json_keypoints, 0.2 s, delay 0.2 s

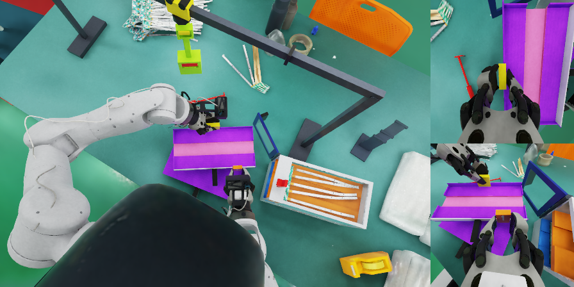R 329 -14 154, 77 52 -37, 56 -83 0, 29. L 428 144 130, 31 -48 -82, -84 -55 0, 15. Camera 198 -7 982, 20 12 -97, 52 -85 0
{"right": {"points": [236.4, -76.9, 198.4, 315.0, 5.9, 154.0, 342.5, -34.8, 153.8]}, "left": {"points": [390.5, 201.6, 228.0, 413.4, 134.2, 129.8, 442.7, 153.3, 129.7]}}

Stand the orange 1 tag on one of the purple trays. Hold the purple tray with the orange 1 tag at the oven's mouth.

{"right": {"points": [239.1, -70.5, 197.8, 327.1, -0.1, 155.5, 338.3, -16.9, 155.5]}, "left": {"points": [390.7, 201.7, 228.0, 419.7, 138.3, 129.8, 436.5, 149.2, 129.7]}}
